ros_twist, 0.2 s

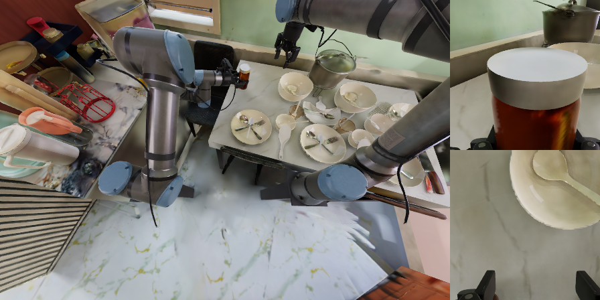R 615 -270 206, 0 0 -100, -91 -41 0, 79. L 647 -101 87, 35 -89 -28, -93 -37 0, 61. Camera -70 3 648, 38 2 -92, 2 -100 -1

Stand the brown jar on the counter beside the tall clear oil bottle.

right_twist: {linear: {x: 0.000, y: 0.000, z: 0.000}, angular: {x: 0.00, y: 0.00, z: 0.00}}
right_gripper: {position: 0.080}
left_twist: {linear: {x: -0.010, y: 0.056, z: 0.010}, angular: {x: 0.00, y: 0.00, z: 0.19}}
left_gripper: {position: 0.047}
